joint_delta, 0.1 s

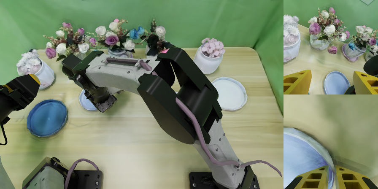R joints 57 131 102 -54 2 101, 258 156 16, 8 8 -99, -70 -71 -11, 6. L joints 55 48 30 -23 59 5, 240 326 198, 93 -17 -34, 2 -87 49, 51. Camera -5 6 584, 48 2 -88, 2 -100 -1

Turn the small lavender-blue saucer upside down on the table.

R505444450537511502494 L500500500500500500501
